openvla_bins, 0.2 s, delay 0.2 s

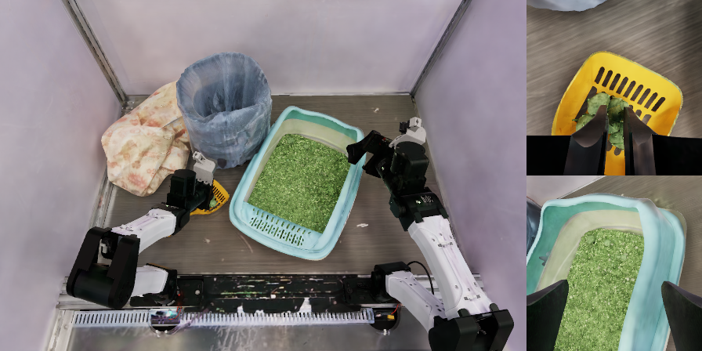R 275 -63 867, -10 -63 77, 90 28 35, 87. L -175 58 1039, 31 -31 90, 92 34 -20, 13. Camera 978, 0 -49 -87

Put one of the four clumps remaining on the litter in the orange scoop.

128 128 128 128 128 128 255 128 128 128 128 128 128 19
